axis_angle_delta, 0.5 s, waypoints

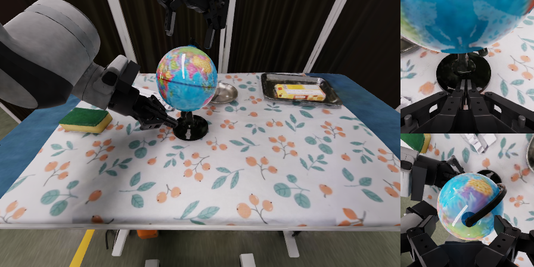R 474 28 231, -40 22 -89, 43 -81 -39, 85. L 432 90 31, 6 -78 -62, -100 -7 -1, 1. Camera 96 -2 335, 69 2 -72, 2 -100 0

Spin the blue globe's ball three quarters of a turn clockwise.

right position: -0.9 -0.2 -2.2; rotation: -0.25 -0.56 0.79 3.7
left position: -0.3 0.4 -1.4; rotation: 0.98 0.18 0.04 2.1; gripper: 0.0
